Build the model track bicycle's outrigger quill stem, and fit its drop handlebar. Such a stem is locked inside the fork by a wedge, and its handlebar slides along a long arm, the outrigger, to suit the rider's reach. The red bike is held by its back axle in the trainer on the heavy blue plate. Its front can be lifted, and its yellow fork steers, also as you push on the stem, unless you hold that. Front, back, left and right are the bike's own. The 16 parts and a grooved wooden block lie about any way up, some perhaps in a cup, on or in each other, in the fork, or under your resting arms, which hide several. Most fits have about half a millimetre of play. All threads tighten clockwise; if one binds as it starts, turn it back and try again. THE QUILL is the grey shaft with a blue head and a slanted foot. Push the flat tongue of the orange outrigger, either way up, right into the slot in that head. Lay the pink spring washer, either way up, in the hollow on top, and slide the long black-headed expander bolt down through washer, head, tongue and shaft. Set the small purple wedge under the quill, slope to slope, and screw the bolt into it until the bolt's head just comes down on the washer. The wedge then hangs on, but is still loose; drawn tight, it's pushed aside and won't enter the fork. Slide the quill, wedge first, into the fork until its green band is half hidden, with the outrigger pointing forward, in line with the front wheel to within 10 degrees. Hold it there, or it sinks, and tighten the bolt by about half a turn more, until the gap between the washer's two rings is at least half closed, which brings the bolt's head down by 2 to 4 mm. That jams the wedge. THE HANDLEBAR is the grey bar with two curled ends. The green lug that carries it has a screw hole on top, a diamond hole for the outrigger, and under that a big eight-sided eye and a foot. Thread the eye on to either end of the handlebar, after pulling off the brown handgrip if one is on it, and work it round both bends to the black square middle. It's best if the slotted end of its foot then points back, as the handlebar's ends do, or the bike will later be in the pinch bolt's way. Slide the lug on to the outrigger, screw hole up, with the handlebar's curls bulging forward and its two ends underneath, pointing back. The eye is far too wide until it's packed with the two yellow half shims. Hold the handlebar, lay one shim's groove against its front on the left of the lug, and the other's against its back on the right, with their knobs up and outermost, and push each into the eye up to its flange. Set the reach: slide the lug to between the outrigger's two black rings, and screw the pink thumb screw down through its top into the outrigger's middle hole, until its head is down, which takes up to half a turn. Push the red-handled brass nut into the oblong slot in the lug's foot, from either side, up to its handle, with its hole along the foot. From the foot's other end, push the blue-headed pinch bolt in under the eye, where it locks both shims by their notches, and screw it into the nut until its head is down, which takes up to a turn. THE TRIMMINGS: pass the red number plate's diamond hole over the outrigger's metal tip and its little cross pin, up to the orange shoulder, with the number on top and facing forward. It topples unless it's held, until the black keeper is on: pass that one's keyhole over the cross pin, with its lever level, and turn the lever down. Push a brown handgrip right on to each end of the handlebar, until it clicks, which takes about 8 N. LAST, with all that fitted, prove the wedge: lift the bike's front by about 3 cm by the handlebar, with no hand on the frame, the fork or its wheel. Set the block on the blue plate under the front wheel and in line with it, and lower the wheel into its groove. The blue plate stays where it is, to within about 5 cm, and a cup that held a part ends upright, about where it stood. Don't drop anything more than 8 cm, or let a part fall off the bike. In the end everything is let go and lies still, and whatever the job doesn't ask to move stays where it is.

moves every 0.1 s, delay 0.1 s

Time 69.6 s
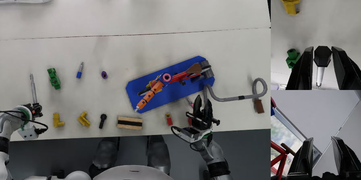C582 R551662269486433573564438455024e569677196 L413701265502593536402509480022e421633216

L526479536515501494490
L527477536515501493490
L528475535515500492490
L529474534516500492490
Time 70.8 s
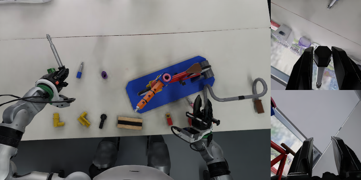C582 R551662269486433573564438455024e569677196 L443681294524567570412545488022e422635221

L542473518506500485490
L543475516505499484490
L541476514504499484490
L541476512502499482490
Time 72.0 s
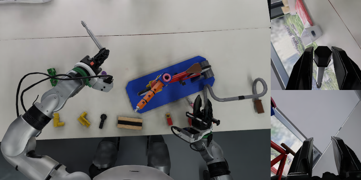C582 R551662269486433573564438455024e569677196 L479669305549551571452583473022e429643236

L517468515496491479490
L515468514496491479490
L513467514495491479490
L512466514495491480490
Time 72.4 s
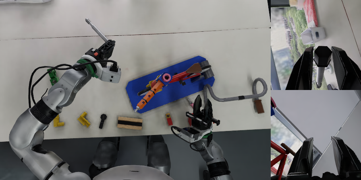C582 R551662269486433573564438455024e569677196 L485663310552546572478589459022e433645241

L510465513494491480490
L509466512494491480490
L509466511494491480490
L510465510494491480490
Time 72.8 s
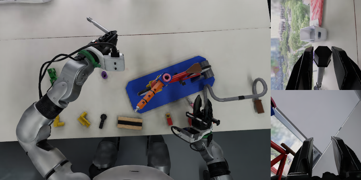C582 R551662269486433573564438455024e569677196 L487657314551544574500586449022e437645245

L510465508493492480490
L510465506492492480490
L512465503491494481490
L514466501491494481490
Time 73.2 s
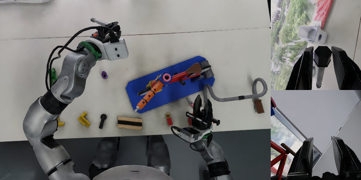C582 R551662269486433573564438455024e569677196 L490651317551543574524576439022e441643248

L517467498490496481490
L520467496489497481490
L524466491488499482490
L528467487488500482490
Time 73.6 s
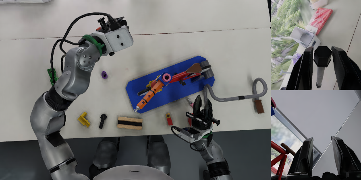C582 R551662269486433573564438455024e569677196 L495643317555544571542558431022e447640251

L532470482487502484490
L535472479487504486490
L527476483491504490490
L527480481492505491490
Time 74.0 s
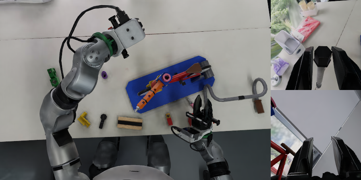C582 R551662269486433573564438455024e569677196 L506637312564546562550537421022e455635254

L530481478492507492490
L534480475492508492490
L533481473492508494490
L533484471492509495490
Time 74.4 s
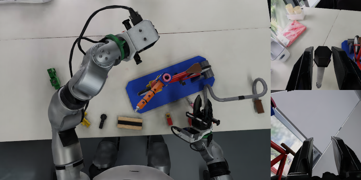C582 R551662269486433573564438455024e569677196 L516634305571548551547522415022e461631254

L534485469492510496490
L522487479496507497490
L519488480497506498490
L519489479497506498490
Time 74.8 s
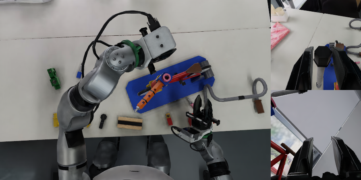C582 R551662269486433573564438455024e569677196 L525632297576551540540511409022e466628254

L521489477497507498490
L518489480498506498490
L515490483499506498490
L511490488500504498490
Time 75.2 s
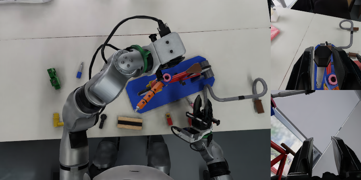C582 R551662269486433573564438455024e569677196 L530632291578553532535505407022e470627254

L508492490501504499490
L508494489501504499490
L508495488501504499490
L509495487501504499490
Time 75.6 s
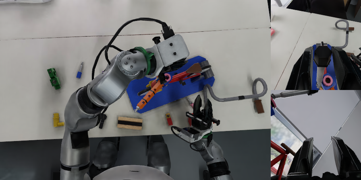C582 R551662269486433573564438455024e569677196 L532632289579554529533502406022e471627253

L508495489501504499490
L508496489501504499490
L506495491502503498490
L505494492502503498490
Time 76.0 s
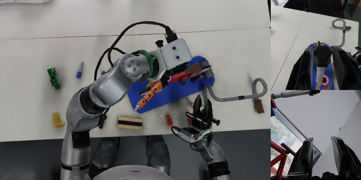C582 R551662269486433573564438455024e569677196 L533634287579555527532501405022e471628254

L505493492502503498490
L505492493502503499490
L505492493502503499490e498494498
L505493493502503499490
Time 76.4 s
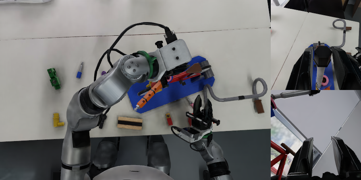C582 R551662269486433573564438455024e569677196 L533633287579554528532501405022e471628254

L505495494502503499490
L503497496
L502498497
hold
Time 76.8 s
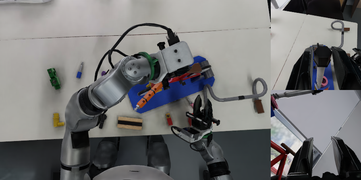C582 R551662269486433573564438455024e569677196 L534632286580553527530502405022e471627253

hold
hold
hold
L498500501
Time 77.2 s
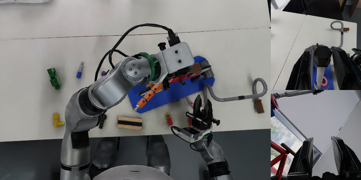C582 R551662269486433573564438455024e569677196 L534632286581553526530502405022e471627253

L497499502
L496499503
L494499504
L494498505
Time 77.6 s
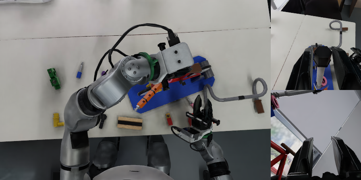C582 R551662269486433573564438455024e569677196 L534632285581553525528502404022e470627253

L495497505
L496495506
L497493506
L497493506
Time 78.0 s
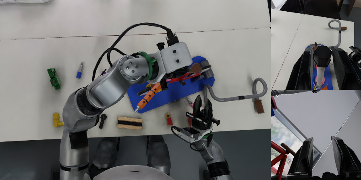C582 R551662269486433573564438455024e569677196 L534631285581554523527501404022e470626253

L497493507501497500490
L498494506
L498494507501497500490
L498496506e497493497
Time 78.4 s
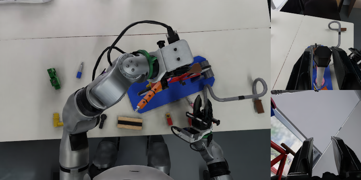C582 R551662269486433573564438455024e569677196 L534629285581554523528500404022e471624252

L498497506e496495498
L498499504
L498500504
L497499504
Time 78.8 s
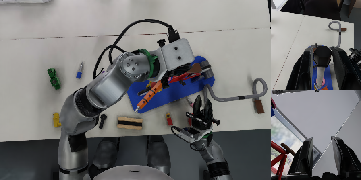C582 R551662269486433573564438455024e569677196 L534629285581554524528501404022e470622252

L497498504
L498499503
L498499503
L499499502
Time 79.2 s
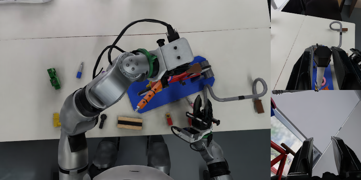C582 R551662269486433573564438455024e569677196 L533629286581554525529501404022e470622252

hold
hold
hold
L502502499500500495490
L503504498500499491490
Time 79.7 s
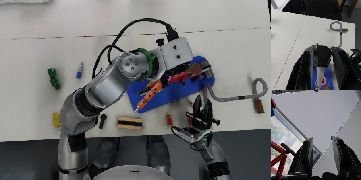C582 R551662269486433573564438455024e569677196 L533629287581553526530501405022e470623252

L506503494500500488490
L505498493501501492490
L504496493501502495490
L502497496
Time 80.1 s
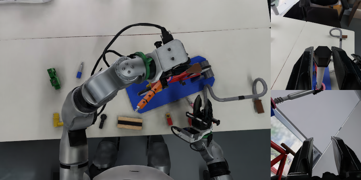C582 R551662269486433573564438455024e569677196 L534630287585544527531498405022e468630254

L501499497
L501499497
L501499497
L501500498
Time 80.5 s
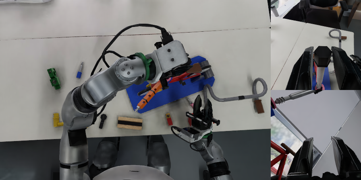C582 R551662269486433573564438455024e569677196 L534630286586543527531498405022e468630255

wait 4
L500501500499500501490
hold
hold
hold
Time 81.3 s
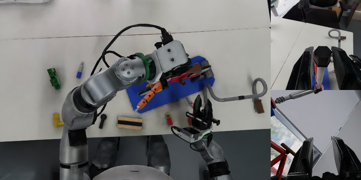C582 R551662269486433573564438455024e569677196 L534630286586544526531497405022e468630255

hold
hold
hold
hold
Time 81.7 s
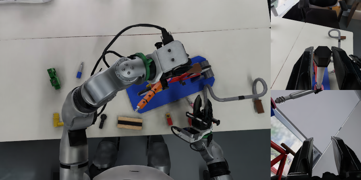C582 R551662269486433573564438455024e569677196 L534630286586544526530497405022e468630255

L501501500
L500502499
L500502499
L499503499
L499503500
L499503500
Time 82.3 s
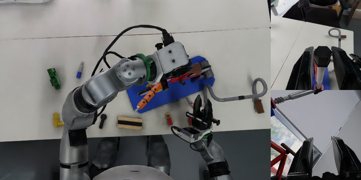C582 R551662269486433573564438455024e569677196 L534631285586545526530498405022e468631255

L499502500
L499502500
L498502500e494499500
L498502499e493499500
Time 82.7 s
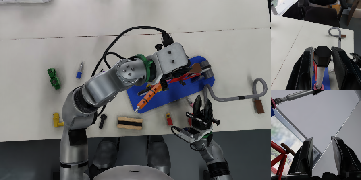C582 R551662269486433573564438455024e569677196 L534632285586545526530498405022e467632255

L499503499
L501503498
L499505500
L498506501
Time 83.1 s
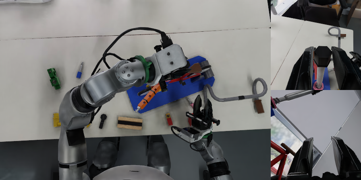C582 R551662269486433573564438455024e569677196 L534633285586545526530498405022e466632255

L497507500
L497506500
L498505499
L498504500
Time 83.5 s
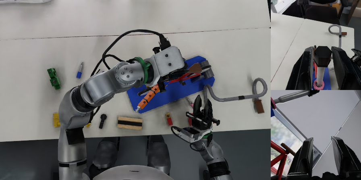C582 R551662269486433573564438455024e569677196 L533636285585545526530498405022e465634255

L498504500
L498504500
L498504500
L498504499
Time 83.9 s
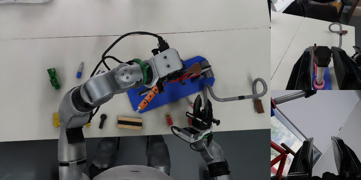C582 R551662269486433573564438455024e569677196 L533639285585546526530498405022e464637255

L498503499
L498503499
L497503500e493503499
L498503500e493502499
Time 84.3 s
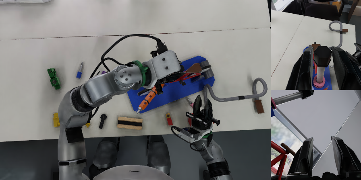C582 R551662269486433573564438455024e569677196 L532641285585545526530498405022e463639256

L499505499
L499507499
L498506499
L498505499
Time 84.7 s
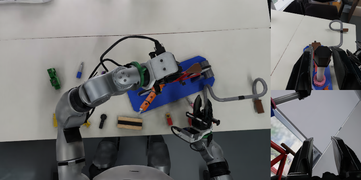C582 R551662269486433573564438455024e569677196 L531644284586545526530498405022e461640255

L498506499
L498505500
L498505500
L498506500
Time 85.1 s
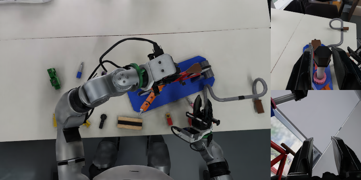C582 R551662269486433573564438455024e569677196 L531646284586545526530498405022e460642255

L498505500
L498505500
L498506499
L498506500
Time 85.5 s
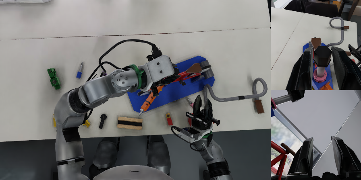C582 R551662269486433573564438455024e569677196 L530648284586545526530497405022e459644255

L498506500
L498506499
L498505499
L499505499
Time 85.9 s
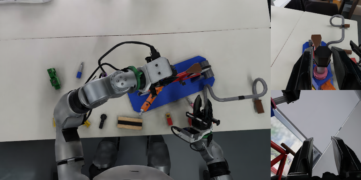C582 R551662269486433573564438455024e569677196 L529651284586545526530497405022e457646255

L498506500
L498506500
L498506499
L498506499
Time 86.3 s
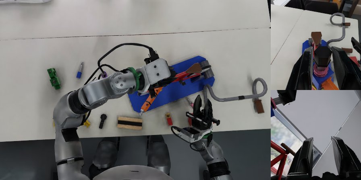C582 R551662269486433573564438455024e569677196 L529653284586545526530497405022e457648254

L499505499
L499505499
L498506500
L498506499
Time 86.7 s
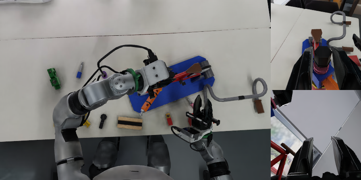C582 R551662269486433573564438455024e569677196 L528656283585545526530497405022e456650254

L499503499
hold
hold
hold
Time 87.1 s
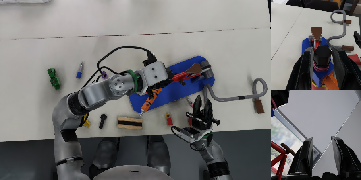C582 R551662269486433573564438455024e569677196 L528657283586545526530498405022e455651253

hold
hold
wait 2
L500499500500500500514
L500499500500500500512
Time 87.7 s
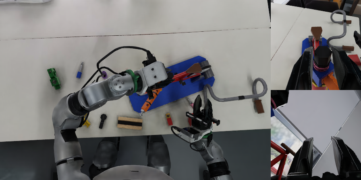C582 R551662269486433573564438455024e569677196 L528657283586544526530498405023e455651253

L500499500500500500509
hold
hold
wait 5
L496498499500500500513
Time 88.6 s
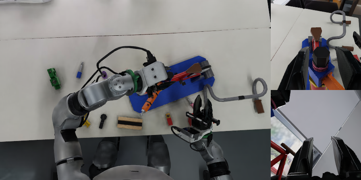C582 R551662269486433573564438455024e569677196 L528657283586544526530498405033e455651253

L492496498500500500513
L482492496500500500507
L475490494
L467492499501497501500
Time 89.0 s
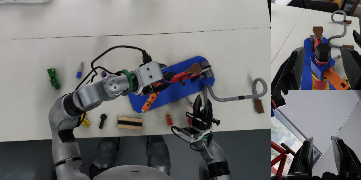C582 R551662269486433573564438455024e569677196 L524655283586544527531499405046e452650252

L464496504502494502500
L464498507502493503500
L464500508502492503500
L463503509501491502500
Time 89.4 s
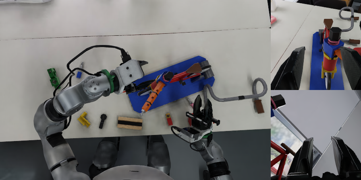C582 R551662269486433573564438455024e569677196 L511653285582545535538502408046e443649249

L464504509501490502500
L466508511500489500500
L466513512498488499500
L468515512498488499500
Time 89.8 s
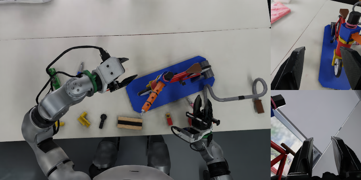C582 R551662269486433573564438455024e569677196 L498655289576547545550502413046e436650243

L470518510499487500500
L471523507498486500500
L473524505498487500500
L475525502498488502500
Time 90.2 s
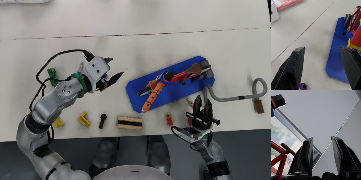C582 R551662269486433573564438455024e569677196 L487664292568550555563499422046e431654237

L476527500498488504500
L476528499497488505500
L479531498496489505500
L481534498495490505500
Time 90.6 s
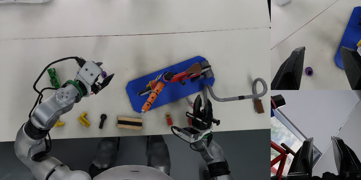C582 R551662269486433573564438455024e569677196 L478674291557555561574499432046e428658232

L484534499495491506500
L487537499495491506500e504517494
L489540498493492505500e506518495
L489540498493492505500
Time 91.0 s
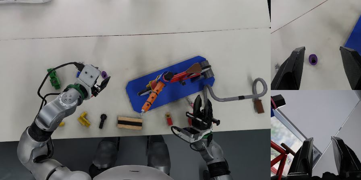C582 R551662269486433573564438455024e569677196 L474686291547562563580499441046e428662229

L490527500495495504500
L492525497495496503500
L493522497496496503500
L494522496496497503500
